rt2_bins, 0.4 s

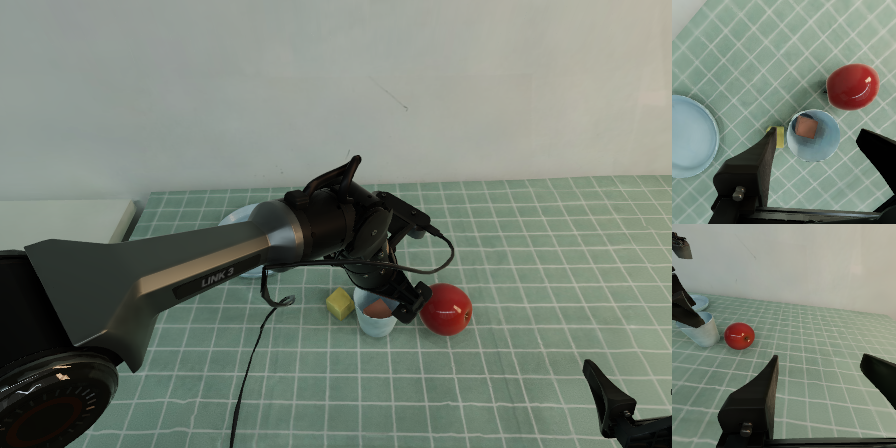R 168 -287 144, 92 3 -38, 7 -99 10, 100. L 304 -15 105, 22 -23 -95, -72 -70 0, 99. Camera 10 33 570, 67 3 -75, 0 -100 -4

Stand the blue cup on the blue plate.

0 128 128 128 128 128 128 0 128 128 128 128 129 128 0
